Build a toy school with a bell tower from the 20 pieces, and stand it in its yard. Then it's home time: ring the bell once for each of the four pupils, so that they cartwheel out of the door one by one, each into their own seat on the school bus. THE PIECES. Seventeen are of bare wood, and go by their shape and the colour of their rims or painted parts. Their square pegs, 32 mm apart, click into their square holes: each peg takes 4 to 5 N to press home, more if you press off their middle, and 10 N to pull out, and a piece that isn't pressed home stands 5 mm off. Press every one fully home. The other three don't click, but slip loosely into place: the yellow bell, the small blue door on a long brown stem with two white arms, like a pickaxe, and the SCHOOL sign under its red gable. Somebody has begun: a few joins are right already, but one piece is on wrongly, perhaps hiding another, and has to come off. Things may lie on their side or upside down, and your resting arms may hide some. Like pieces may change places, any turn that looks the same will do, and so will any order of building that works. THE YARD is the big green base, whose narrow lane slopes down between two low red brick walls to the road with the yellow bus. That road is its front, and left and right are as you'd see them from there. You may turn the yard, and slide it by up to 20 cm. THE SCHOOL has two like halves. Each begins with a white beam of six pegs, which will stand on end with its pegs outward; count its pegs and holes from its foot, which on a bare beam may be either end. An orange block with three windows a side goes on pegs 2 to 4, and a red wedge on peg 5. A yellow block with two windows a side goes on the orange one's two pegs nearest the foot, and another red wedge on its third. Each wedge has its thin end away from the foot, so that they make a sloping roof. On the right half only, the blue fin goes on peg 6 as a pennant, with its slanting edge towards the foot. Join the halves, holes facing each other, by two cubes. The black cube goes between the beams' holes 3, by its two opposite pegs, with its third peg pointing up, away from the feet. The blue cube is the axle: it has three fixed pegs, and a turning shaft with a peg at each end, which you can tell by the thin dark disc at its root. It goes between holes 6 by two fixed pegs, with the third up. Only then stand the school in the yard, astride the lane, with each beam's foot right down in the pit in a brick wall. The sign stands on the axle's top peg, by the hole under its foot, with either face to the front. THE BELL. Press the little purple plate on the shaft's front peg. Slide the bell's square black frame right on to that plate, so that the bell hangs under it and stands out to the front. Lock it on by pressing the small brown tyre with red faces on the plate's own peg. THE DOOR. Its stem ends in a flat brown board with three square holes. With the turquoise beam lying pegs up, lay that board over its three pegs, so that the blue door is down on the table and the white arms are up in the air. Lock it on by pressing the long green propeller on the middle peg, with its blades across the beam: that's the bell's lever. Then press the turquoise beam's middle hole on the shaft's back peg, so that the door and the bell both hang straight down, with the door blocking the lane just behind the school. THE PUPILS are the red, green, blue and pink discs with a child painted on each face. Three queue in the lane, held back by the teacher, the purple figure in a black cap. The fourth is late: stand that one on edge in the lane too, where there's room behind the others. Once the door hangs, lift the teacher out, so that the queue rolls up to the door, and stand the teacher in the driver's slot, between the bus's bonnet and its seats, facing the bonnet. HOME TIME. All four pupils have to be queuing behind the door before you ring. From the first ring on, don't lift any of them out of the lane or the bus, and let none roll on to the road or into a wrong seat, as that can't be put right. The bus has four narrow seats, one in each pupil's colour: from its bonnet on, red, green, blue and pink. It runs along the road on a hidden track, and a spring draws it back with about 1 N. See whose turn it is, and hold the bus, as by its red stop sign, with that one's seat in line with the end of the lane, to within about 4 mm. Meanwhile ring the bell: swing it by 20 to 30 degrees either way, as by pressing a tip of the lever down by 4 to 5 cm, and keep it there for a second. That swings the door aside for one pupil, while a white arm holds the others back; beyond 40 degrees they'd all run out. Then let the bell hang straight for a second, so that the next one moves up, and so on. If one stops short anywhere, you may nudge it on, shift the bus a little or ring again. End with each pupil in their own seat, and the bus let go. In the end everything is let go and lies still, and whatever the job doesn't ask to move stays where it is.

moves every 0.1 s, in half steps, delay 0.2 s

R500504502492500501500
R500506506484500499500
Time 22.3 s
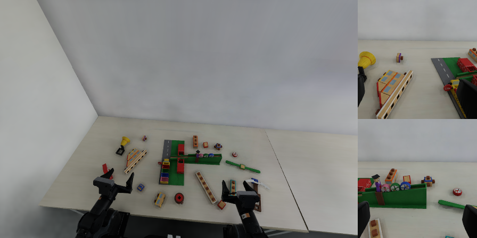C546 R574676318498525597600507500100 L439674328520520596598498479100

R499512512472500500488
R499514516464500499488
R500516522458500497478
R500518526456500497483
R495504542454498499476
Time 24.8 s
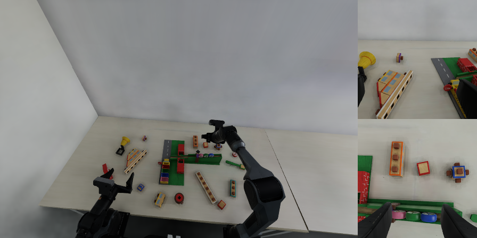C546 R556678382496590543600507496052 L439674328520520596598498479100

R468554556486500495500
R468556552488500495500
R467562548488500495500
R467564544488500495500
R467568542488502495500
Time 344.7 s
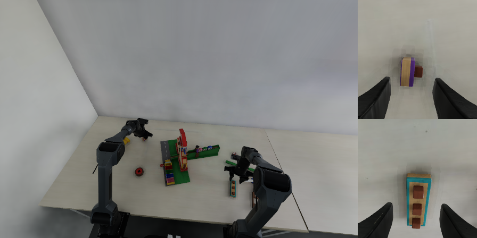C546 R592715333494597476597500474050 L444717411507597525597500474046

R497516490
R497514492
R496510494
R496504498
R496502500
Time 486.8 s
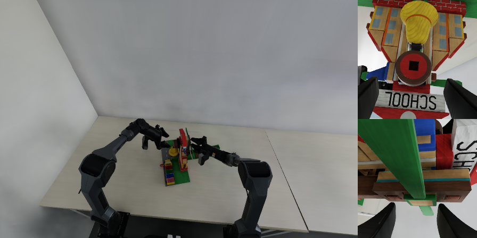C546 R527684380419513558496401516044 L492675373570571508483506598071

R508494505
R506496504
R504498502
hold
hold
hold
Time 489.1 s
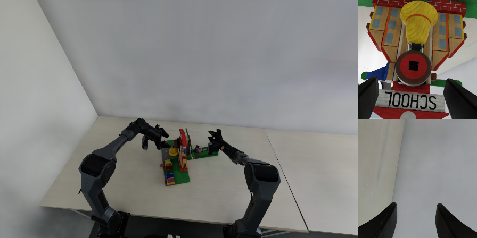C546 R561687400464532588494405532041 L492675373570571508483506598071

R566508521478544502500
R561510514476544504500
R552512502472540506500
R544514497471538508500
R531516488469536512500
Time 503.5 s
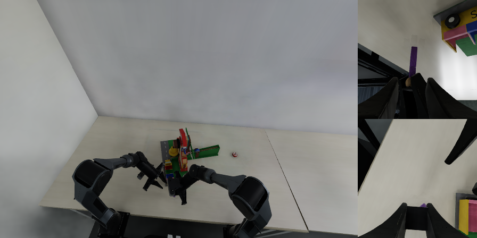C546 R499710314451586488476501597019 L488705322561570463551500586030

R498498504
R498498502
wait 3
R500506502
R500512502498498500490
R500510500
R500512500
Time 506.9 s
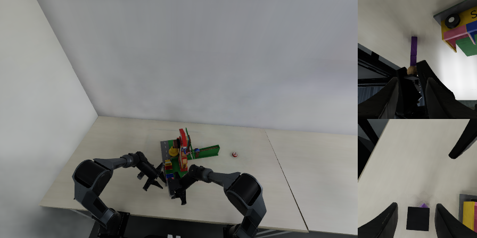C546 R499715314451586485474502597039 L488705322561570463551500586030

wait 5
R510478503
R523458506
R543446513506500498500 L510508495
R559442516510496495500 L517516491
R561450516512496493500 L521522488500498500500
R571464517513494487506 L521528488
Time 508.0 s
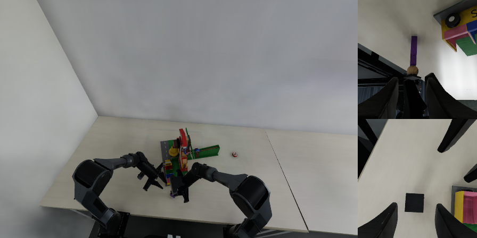C546 R504707318451587489476498597039 L489706321561570464552499586030

R578474519517494483506 L521530488
R586480520521494480500 L519532487
R561486512515494485500 L513524491
R561490516513496483505 L506516496
R568492521515496481505 L502510498
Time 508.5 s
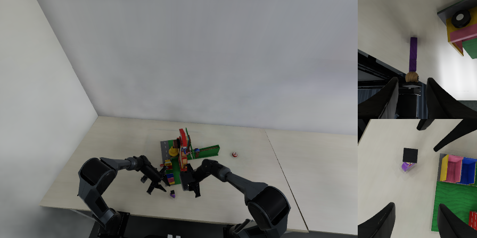C546 R519702323460591500473488595045 L493710319562570464551499586030

R582492528516496477500 L500508498
R562496520513496483500 L500508498
R562498522511498481500 L500508498
R566500527511498479500 L500506498
R579500537512498475500
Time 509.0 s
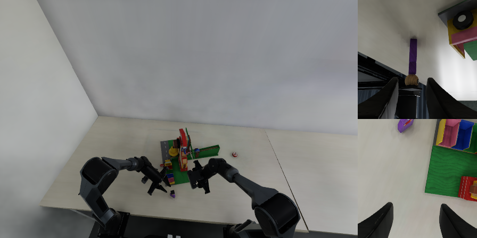C546 R531701328470595508470483594049 L493711319562570464551500586030

R558498528509498479500
R558498530509498479500
R563498538506500477500
R575500545508500473500
R557502534505498480500
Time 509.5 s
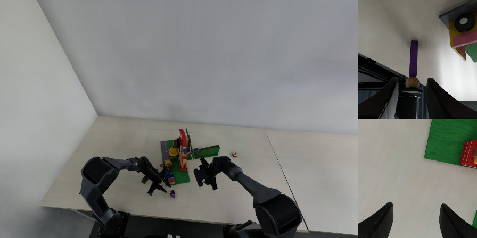C546 R544701334484598514467481592049 L493711319561570464551500586030

R557502534505498480500
R563504542502498478500
R574504549504498474500
R557502536502498478500
R555502538503500480500
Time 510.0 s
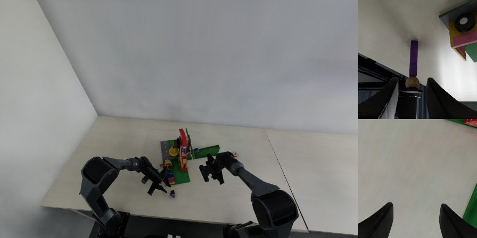C546 R557703342499598518464483592049 L493711318561570464551500586030

R559502546502500478500
R570502555502500476500
R553500540503500480500
R553502540503500480500
R558502548501500480500
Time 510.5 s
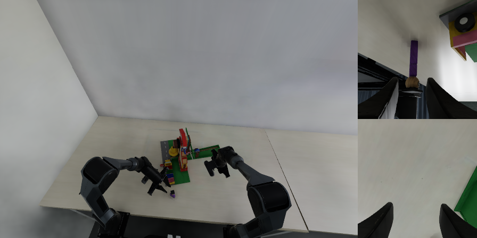C546 R569704351512597520462486591049 L493711318561570464551500586030

R568504559502500478500
R551502544501500482500
R551504544501498482500
R556506550501498482500
R566508559500500478500
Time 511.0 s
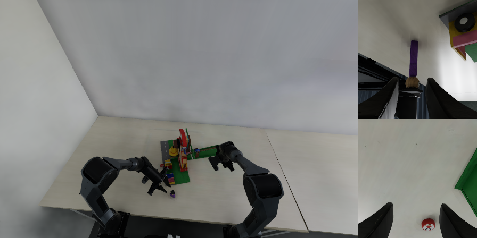C546 R579706360523595520460490591049 L493711318561570464551500586030

R549504545501500484500
R549506545501500484500
R556512548501500482500
R566516555501500480500
R551510540501500484500
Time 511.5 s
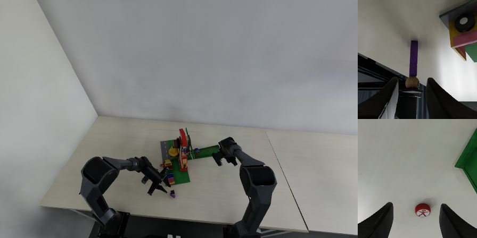C546 R589709370533592521459494591049 L493711318561570464551500586030

R549510539501500484500
R549512539501500486500
R549514539501500486500
R544512533501498488500
R534506526501498490500
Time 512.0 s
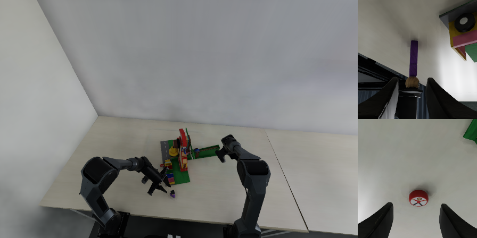C546 R599713378541589520459499591049 L493711318561570464551500586030

R526508522501498492500
R519510519504498494500
R517510517
R515508515
R513508515
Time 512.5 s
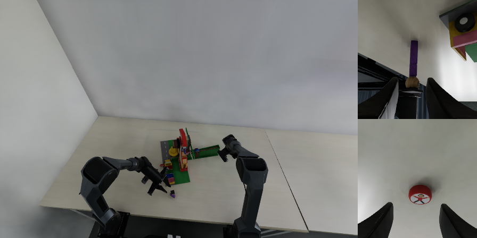C546 R604717380545587519459501591049 L493711318561570464551500586030

R513508517
R513508517
R509502515
R507498514
R505494514
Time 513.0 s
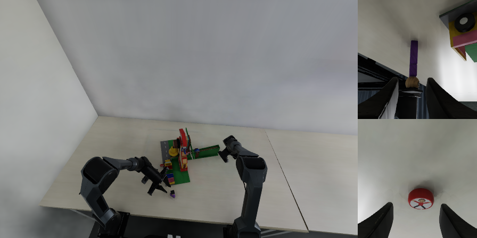C546 R606720380545587518459502591049 L493711318561570464551500586030

R503494514
R503492512
R503492512
R503494510
R502496506
hold
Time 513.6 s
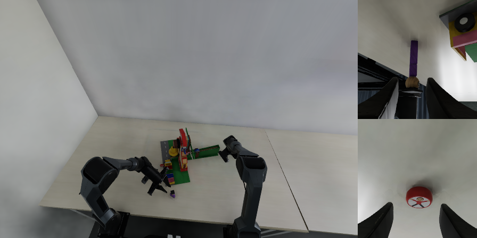C546 R607719382545587520459501591049 L493711318561570464551500586030

hold
hold
R508512503 L504506498
R515526507500502498500 L510510493
R517530507 L514514493
R515526507 L516514493
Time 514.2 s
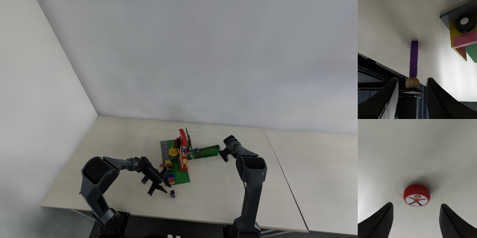C546 R608721383546586520459500591049 L494712318561570464551500586030

R512520505 L520518493
R510516505 L519520491
R506510504 L516514493
R502504502 L512512495
R500500502 L512512495
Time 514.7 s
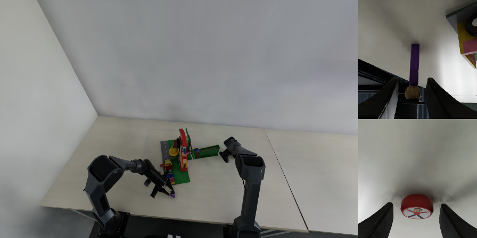C546 R611725383547586520459501591049 L497716316561570464551500586030

L512514495
L510512495
L510510495
L510510495
L510508495
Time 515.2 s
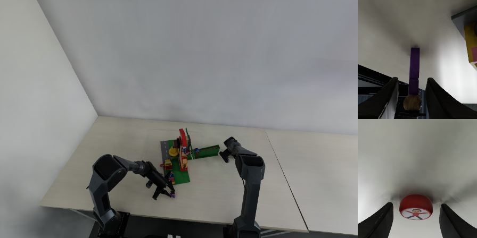C546 R611725384547586520459501591049 L499718315561570464551500586030

R500502500498500500460 L506506498500500498488
R500502500500500500460 L502502500500500498488
R500500498500500500466 L500500502502500498494
R500500498500500502468
R500500496498500500468
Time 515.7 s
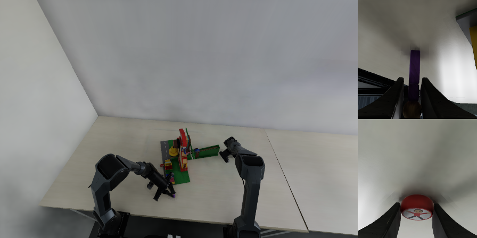C546 R611725384547586520459500591033 L501719314561570464551500586018

R500500498498500500468
L500500500500500500495
L500500500500500500495
hold
hold
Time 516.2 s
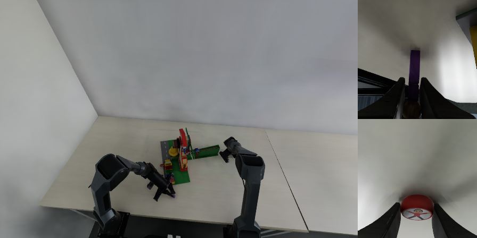C546 R611725384547586520459501591033 L501719314562570464551500586016

hold
L500500500500500500490
hold
L500500500500500500494
L500500500500500500494
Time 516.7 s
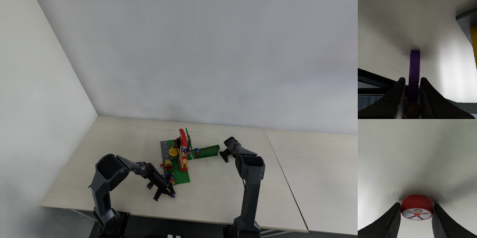C546 R611725384546586520459500591033 L501719314562570464551500586015

L500500500500500500494
L500500500500500500485
hold
hold
hold
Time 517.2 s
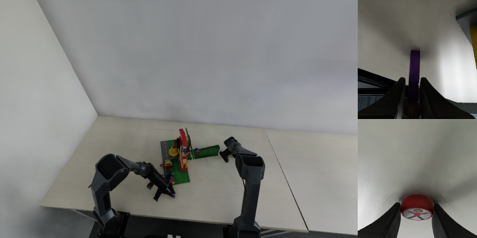C546 R610725384546586520459500591033 L501719314562570464551500586015

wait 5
L500500500500500500525
L500500500500500500525
L500500500500500500518
hold
hold
hold
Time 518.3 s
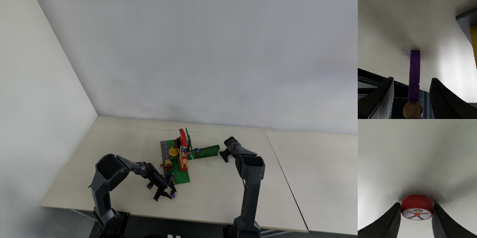C546 R610725384546586520459500591033 L501719314562570464551500586039

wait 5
L498500502500500500484
L496500502500500500484
L496500502500500500493
L494500504
L492500505
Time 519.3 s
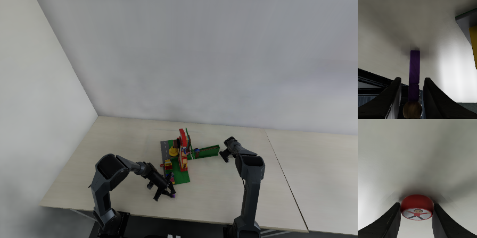C546 R610725384546586520459500591033 L500719314562570464551500586024

L492500503
L494500500500500500494
L496500498498500500494
hold
hold
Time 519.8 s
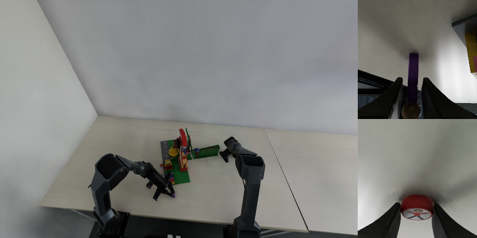C546 R610725384546586520459500591033 L500720315562570465550500587018

hold
hold
L500498498500502500494
L500498498500502500494
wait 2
L502496500
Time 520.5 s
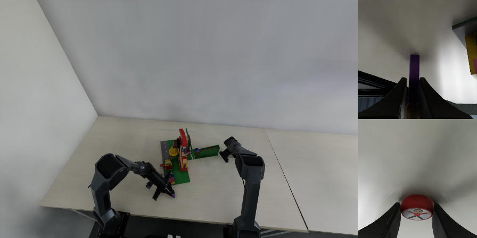C546 R610725384546586520459500591033 L499720315561571464550500586012

hold
hold
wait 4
L502500502500500500488
L502500500500500500488
L502500502500500500491
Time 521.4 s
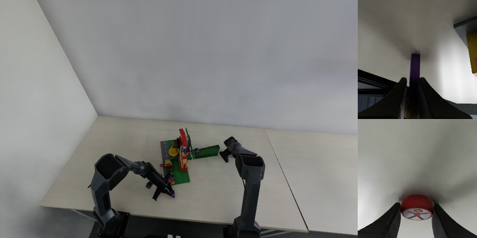C546 R610725384546586520459500591033 L499719315561570464550500586010

L502500502500500500491
L502500502500500500491
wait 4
R500478500 L500480498
R500454500 L500458498
R481438489509504507490 L501440518500492500491
